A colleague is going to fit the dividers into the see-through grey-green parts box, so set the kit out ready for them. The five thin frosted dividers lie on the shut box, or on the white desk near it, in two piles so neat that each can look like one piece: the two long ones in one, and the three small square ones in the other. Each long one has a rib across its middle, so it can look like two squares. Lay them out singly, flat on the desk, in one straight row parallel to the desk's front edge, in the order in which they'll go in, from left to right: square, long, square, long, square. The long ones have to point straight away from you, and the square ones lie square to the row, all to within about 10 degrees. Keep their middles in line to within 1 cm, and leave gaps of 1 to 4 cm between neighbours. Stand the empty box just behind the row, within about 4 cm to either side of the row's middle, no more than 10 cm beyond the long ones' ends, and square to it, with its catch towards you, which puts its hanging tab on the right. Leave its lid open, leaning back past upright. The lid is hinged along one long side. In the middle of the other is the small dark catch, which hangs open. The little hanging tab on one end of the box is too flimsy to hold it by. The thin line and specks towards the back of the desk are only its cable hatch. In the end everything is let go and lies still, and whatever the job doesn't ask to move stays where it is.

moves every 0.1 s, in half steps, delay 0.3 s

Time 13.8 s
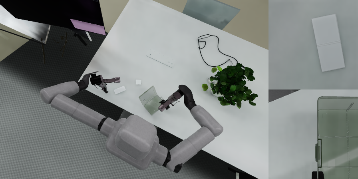C576 R557807284461588471442501581001e606705241 L437804327509600501520500402062e387687286

R493496541502538501500
R489498540502540501500
R489500540500540500500
R486500540500538500500
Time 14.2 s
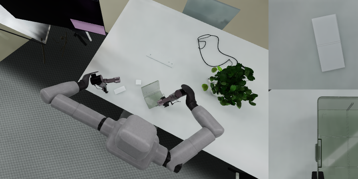C576 R556806292455588484466500594001e607705240 L437804327509600501520500402062e387687286

R485498542500538500500
R484498543499538502500
R484500543500536503500
R482502545502536501500
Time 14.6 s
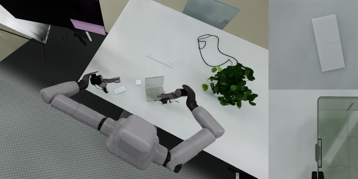C576 R553806301453588497495501600001e608706239 L437804327509600501520500402062e387687286

R480504548500538500500
R476506547500538500500
R477508548500536500500
R480512538500528500500
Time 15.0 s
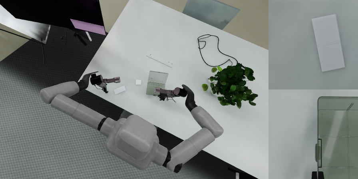C576 R551807311454588511523500597001e607708240 L437804327509600501520500402062e387687286

R482516532502522501500e491532508
R489520517499514502500e495530503
R492524507499506502500
R498520503
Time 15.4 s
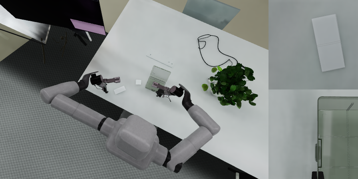C576 R547809319458588521544500590001e605712242 L437804327509600501520500402062e387687286

R499514502
R500506500
hold
hold
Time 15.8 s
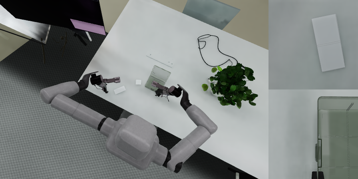C576 R547812320458588521546501589001e605715243 L437804327509600501520500402062e387687286

hold
R500502500500500500532 L516504500500498497500
R500500500500500500532 L531508499499494492500
R500494500500500500525 L567516499499488482500
R500486500500500500507 L590524500497484475500
R500468500 L608528496495484471500
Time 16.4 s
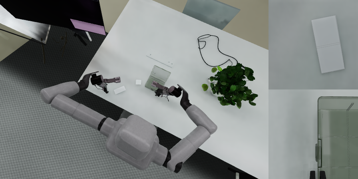C576 R547813320458588522546500589025e605715243 L440805327512599501522498402062e386691286

R500454500 L608530499495482471500
R510448497 L585528499497486478500
R522450492 L561528500498490483500
R550464479 L530520501499494492500
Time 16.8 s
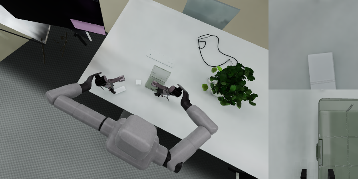C576 R547808320458588521546501589032e606713241 L459811326529596501532491406062e384706286

R570474466 L512514502
R550490476 L502506501
R519496492e509506482
R498498499e502510494
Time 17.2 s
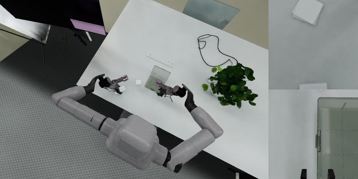C576 R555801316457588521546500589032e609709237 L467815326536593502536488407062e384717286

hold
hold
hold
hold
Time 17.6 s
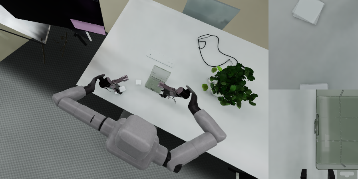C576 R557800315458588522546500589032e611709233 L467815326536593502536488407062e384718286

L500502500
L500504500
L500506500
L499506502
L499506502
L499506502
L500506500
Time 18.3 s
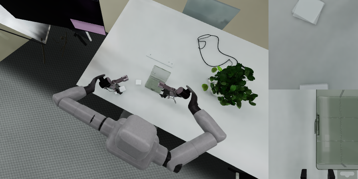C576 R557800315458588522546500589032e611709233 L467816326536593502536488407062e384719286

L498508499
L498508499
L500500500
hold
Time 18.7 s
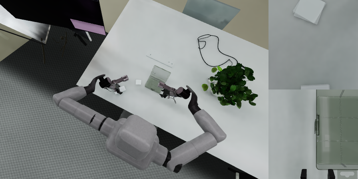C576 R557800315458588522546500589032e611709233 L467816327536593502536488407062e385719286

hold
hold
hold
L500500500
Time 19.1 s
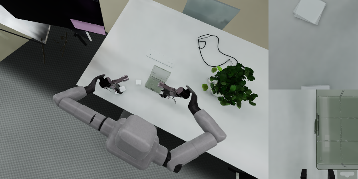C576 R557800315458588522546500589032e611709233 L467816327536593502536488407062e385720286

hold
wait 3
L500502500501500498479
L500502500501502498479
L498502499500502500485
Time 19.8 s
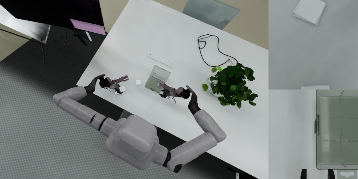C576 R557800315458588522546500589032e611709233 L467816327536593502536488407062e385720286

L498502499500500500495
L497502500502500501495
L498502499502500501495
R539498480 L498494499500500500505
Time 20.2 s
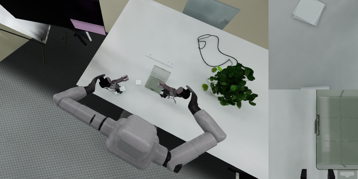C576 R557800315458588522546500589032e612709232 L467816327537593502535488407046e385720286

R578494460 L498484499
R603494451 L512472497502496501500
R600492452 L528462497504490501500
R597494452 L559468490506478499500
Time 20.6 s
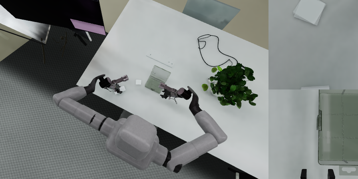C576 R564800311457588521545501589032e613708228 L467816327536593502536488408046e385720286

R599494453e517506434 L578476485506470502500
R596494456e513508439 L597484475506468499500
R588494460 L605486481507466498500
R564496471 L606492479507462498500e578616511
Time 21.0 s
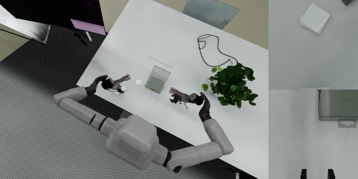C576 R583799300458588521545501589032e618706215 L474811325531595509552492415046e387727285

R545498482 L611494479507458501500e596598527
R522498492 L612498474506456502500e612592533
R510498497 L613500470506458502500e611518595
L597508475503468500500
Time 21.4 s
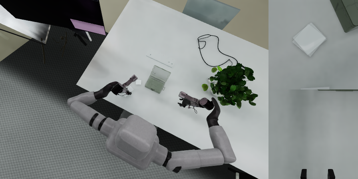C576 R596798294457588521546501589032e619707208 L491811322526594521571496430046e399747287

L567512499509472505500e596406640
L539518508509482505500e571436587
L521518512509492502500
L508518506
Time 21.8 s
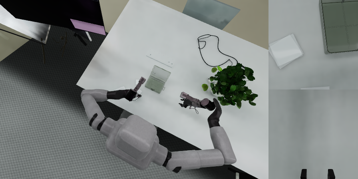C576 R597798294458588522546501589032e619707207 L509813315518595527587497451046e416749301

L504514501
L502508501e506484512
Le506484512
L499498504
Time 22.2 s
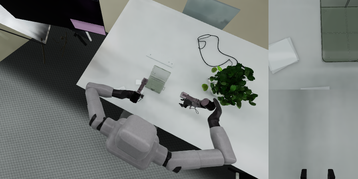C576 R597798294458588522546500589032e619707207 L511817316516594531588500453046e423744309

L499498504
L500498503
L500498503
hold
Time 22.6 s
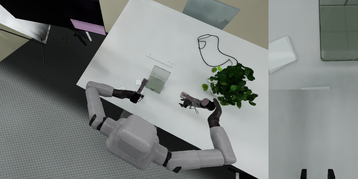C576 R597798294458588522546500589032e619707207 L512817316516594531588500453046e424742310

hold
L500498503500500500517
L500500503500500500517
L500500500500500500513
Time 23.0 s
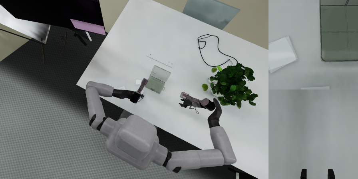C576 R597798294458588522546500589032e619707207 L512817316516594531589500454046e424742310

hold
hold
hold
hold
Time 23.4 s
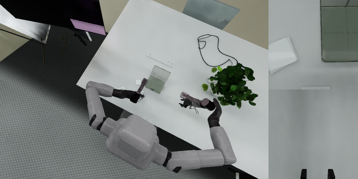C576 R597798294458588522546500589032e619707207 L512817316516594531589500454062e424742310

L500492500
L500484500
L488474503499506502500
L473466504499510502500e475450516
L443468511498516503500e444432506
L418474514495524506500
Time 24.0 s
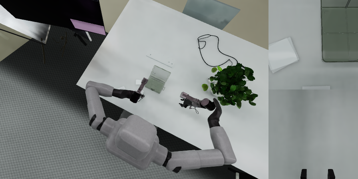C576 R597798294458588522546500589032e619707207 L511815316516594530588500452062e421739311

L396484515494526511500
L391486515494528511500
L388486516493530509500
L385486516493528509500
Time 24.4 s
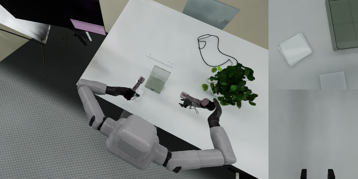C576 R597798294458588522546500589032e619707207 L496810318517596524579501439062e409728308

L385488516493528509500
L386488514493528509500
L385488516494526511500
L384488518494526511500
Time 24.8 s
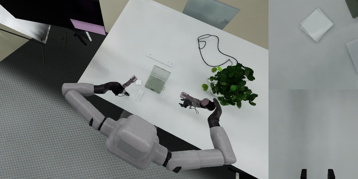C576 R597798294458588522546500589032e619707207 L475807320515598514562502422062e392716297

L391488515493526509500
L396488515493524509500
L423492510495516506500
L449496506496508505500
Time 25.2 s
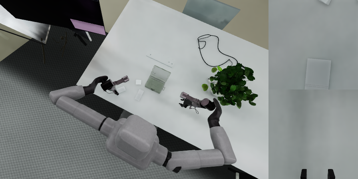C576 R597798294458588522546500589032e619707207 L453805323511599507544501410062e383708285

L479498501
L493500502
hold
hold
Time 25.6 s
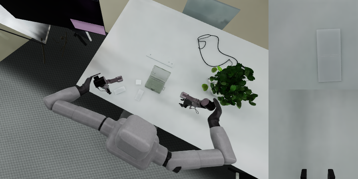C576 R597798294458588522546500589032e619707207 L442804325508600503536500407062e380704279

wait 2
L513504500501500496500
L526508500503500492500
L553518501507500485500
L577526500507502478500
L588530498506502477500
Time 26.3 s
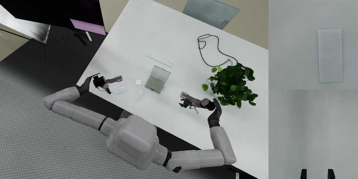C576 R597798294458588522546500589032e619707207 L444805325510599505537501407062e381705280

L589534497507502478500
L570536499506502482500
L548536495503500487500
L521532496501500493500
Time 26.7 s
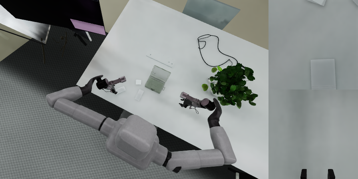C576 R597798294458588522546500589032e619707207 L460810327527596512536501407062e383708284

L507528495
L500522497
L502514497
L501508498
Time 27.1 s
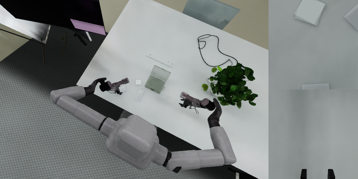C576 R597798294458588522546500589032e619707207 L466816326533594513536500407062e385711288

hold
hold
hold
hold
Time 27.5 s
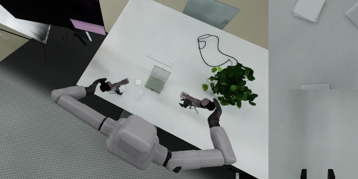C576 R597798294458588522546500589032e619707207 L466817326533594513536500407062e386712289

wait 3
L500500500500500500479
L500500500499500502479
L500500497499500502485
L500500497499500502495
L500500497500500500495
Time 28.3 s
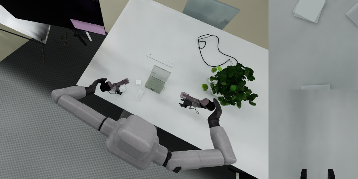C576 R597798294458588522546500589032e619707207 L467817327533594513536500407046e386712289

L500500497500500500495
L498500496500500500505
hold
hold
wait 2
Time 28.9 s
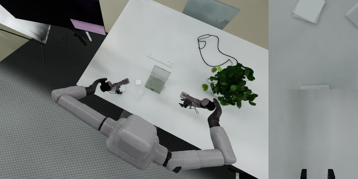C576 R597798294458588522546500589032e619707207 L467817326533594513536500407046e386712289

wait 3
L500492500
L500484500
L520470498500496500500
L537462496501490498500
L571466485502484497500
L598476473501480498500
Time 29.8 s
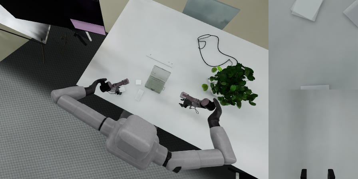C576 R597798294458588522546500589032e619707207 L466815325531594512538500407046e386712290

L618482464501480498500
L622486462502478497500
L625490459501476496500
L623494457500476497500
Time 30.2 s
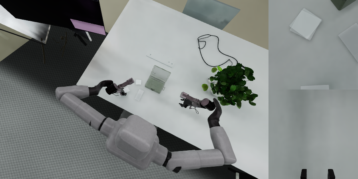C576 R597798294458588522546500589032e619707207 L482811321528594518553501415046e393718297

L622494459500476497500e615586548
L622496459500476497500e625582535
L623500457498474496500
L622500459500474497500
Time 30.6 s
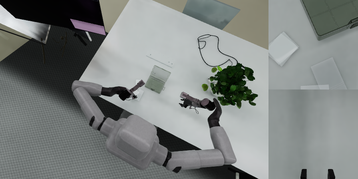C576 R597798294458588522546500589032e619707207 L504810313524594524568501427046e413731309

L620502458500474497500
L620500468504476498500
L603502480506480499500
L587508480506484499500e620476490
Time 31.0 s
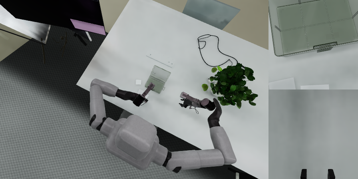C576 R597798294458588522546500589032e619707207 L527812303520595526582499442046e440739315

L554516489503490500500
L531520496501496498500
L510518503
L506512499
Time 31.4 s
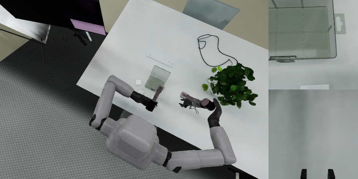C576 R597798294458588522546500589032e619707207 L543814299517594530588500452046e463734317

L506504499e510492500
L506500499e510490500
L506496502
L506496502
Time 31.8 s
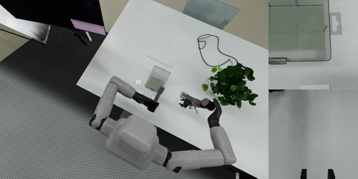C576 R597798294458588522546500589032e619707207 L543817299516594530589500453046e466734316

L506496502
L504496501
L503496500
L502498501
hold
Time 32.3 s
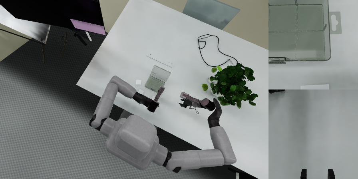C576 R597798294458588522546500589032e619707207 L544817299516594530588500453046e467734316

hold
L500500500500500500517
L500500500500500500517
L500500500500500500513
hold
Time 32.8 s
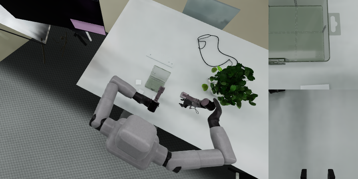C576 R597798294458588522546500589032e619707207 L544817299516594530588500453049e467733316

hold
hold
hold
L500492500
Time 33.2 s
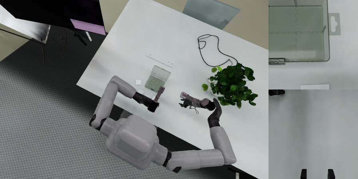C576 R597798294458588522546500589032e619707207 L544817299516594530588500453062e467733316

L500484500
L489474507502504501500
L479468517500510503500
L459470536498520503500
L443476549498528503500
L426484561499532504500
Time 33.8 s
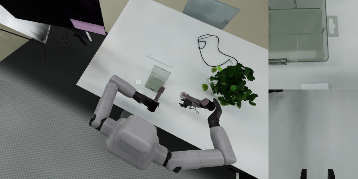C576 R597798294458588522546500589032e619707207 L542813300516594530587501450062e463730318

L422488563499534504500
L419490566499534504500
L419490566498534506500
L418490565498534506500
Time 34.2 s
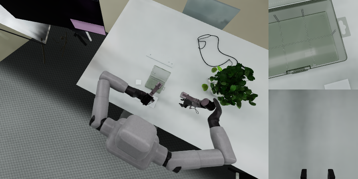C576 R597798294458588522546500589032e619707207 L530809310521595523572501431062e447722321

L419488566498534506500
L418488565498534506500e410484475
L418488568498532506500e420490472
L418492565498530506500
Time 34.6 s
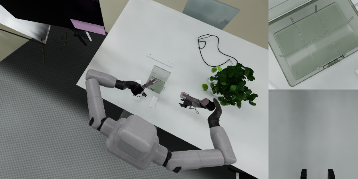C576 R597798294458588522546500589032e619707207 L516807321523596515551501414062e428714320

L418492565498532506500
L422490560498530506500
L426490558498528506500
L445494543499520504500
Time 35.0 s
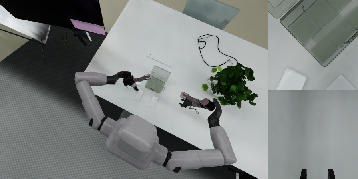C576 R597798294458588522546500589032e619707207 L501805334523597507526501403062e415711316

L462496531500512503500
L480498515
L491498508
hold
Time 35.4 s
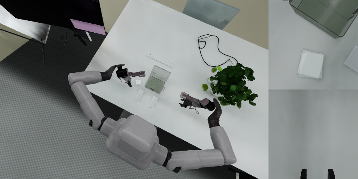C576 R597798294458588522546500589032e619707207 L490803342521598502509500400062e410706313

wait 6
L512506502500504497506
L526512503501508496506
L554526502502516491500
L576534501503522487500
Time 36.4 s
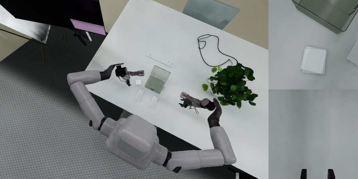C576 R597798294458588522546500589032e619707207 L490803343522598502508501400064e411706314

L581542501503524487500
L578544501502522488500
L557540499501516493500
L535536497501510496500
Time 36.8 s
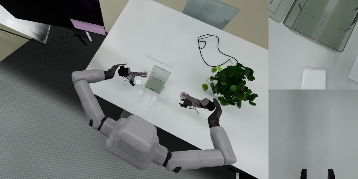C576 R597798294458588522546500589032e619707207 L503809345531595501495503400067e418708317

L515526497
L505518497
L501508498
L501504498
